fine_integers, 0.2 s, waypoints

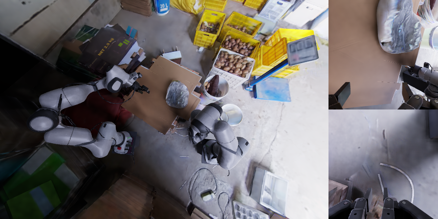R 197 -293 183, 4 -9 -100, -100 8 -4, 24. L 429 232 614, -8 -54 -84, -13 -83 54, 88. Camera 63 -2 1476, 25 6 -97, 10 -99 -3
19685,-29264,18267,21052,-22769,1428,2358,42938,23230,61380,25605,-1951,-593,8839

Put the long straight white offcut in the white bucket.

19028,-23058,12367,22904,-21300,1741,2367,42938,23207,61396,25606,-1935,-577,8840
